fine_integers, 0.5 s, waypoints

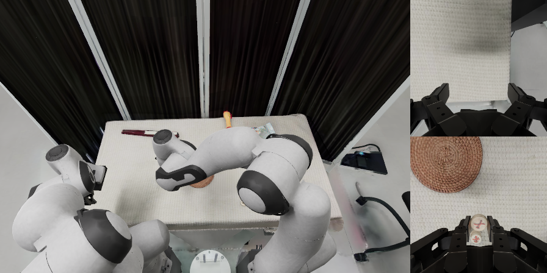R 345 179 109, 0 0 -100, -100 0 0, 24. L 242 483 163, 1 0 -100, -100 0 -1, 85. Camera -120 8 1130, 56 3 -83, 4 -100 -1
34549,17892,10867,22174,-22241,-72,2356,24176,48268,16293,-22200,22164,-54,8486

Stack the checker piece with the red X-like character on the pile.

35270,24943,8960,22130,-22222,48,9,24152,48281,16301,-22194,22150,-64,8456
